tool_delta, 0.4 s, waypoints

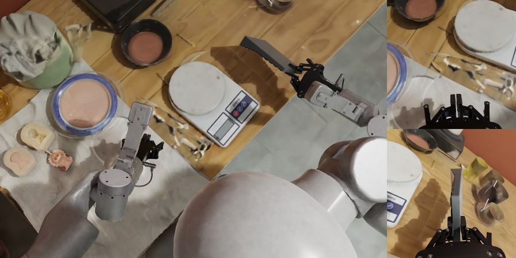R 243 934 389, -67 35 66, 41 -57 71, 12. L -115 969 225, 14 78 61, 97 2 -24, 2. Camera 1067, 0 97 25, 100 0 0

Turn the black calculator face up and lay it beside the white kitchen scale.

R502501501499501589488 L500500500500500500501
